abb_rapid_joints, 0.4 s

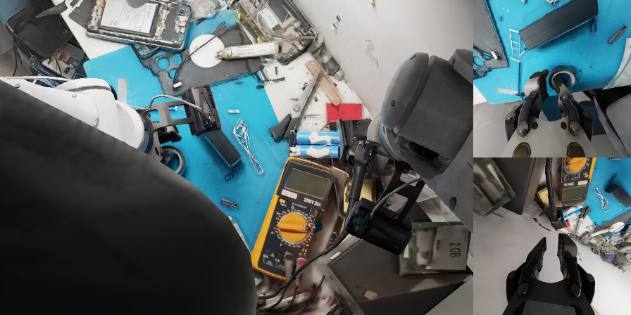R joints 45 -64 -54 -106 -116 -38 -38, 383 -167 189, 0 0 -100, -8 100 0, 22. L joints 58 -46 -23 -119 50 20 -69, 271 112 28, 19 -18 -97, -71 -71 0, 10. Camera 182 -65 934, 14 8 -99, 48 -88 0
T_ROB_R: MoveAbsJ [45.1,-64.1,-54.5,-106.0,-116.1,-38.1,-38.4], vmax, fine, tool0;
T_ROB_R: g_MoveTo 21.9;
T_ROB_L: MoveAbsJ [57.5,-46.0,-23.3,-118.5,49.6,20.2,-69.2], vmax, fine, tool0;
T_ROB_L: g_MoveTo 10.4;

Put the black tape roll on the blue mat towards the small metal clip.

T_ROB_R: MoveAbsJ [45.1,-64.2,-54.6,-105.9,-116.2,-37.9,-38.5], vmax, fine, tool0;
T_ROB_R: g_MoveTo 22.2;
T_ROB_L: MoveAbsJ [58.1,-46.2,-23.0,-117.9,49.7,20.0,-68.5], vmax, fine, tool0;
T_ROB_L: g_MoveTo 0.0;
